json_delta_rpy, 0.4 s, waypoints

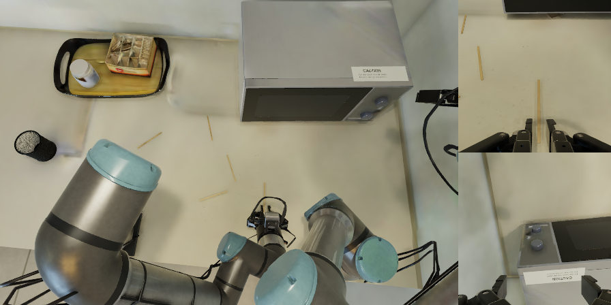R 379 -462 428, 48 0 -88, 0 100 0, 88. L 126 -121 35, 64 2 -77, 4 -100 1, 20. Camera 11 9 1012, 30 1 -95, 9 -100 1

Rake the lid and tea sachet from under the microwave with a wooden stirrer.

{"left": {"position": {"x": 2.8, "y": -0.9, "z": -13.6}, "rotation": {"roll": 0.5, "pitch": -0.2, "yaw": -0.5}, "grip": 0.23}}
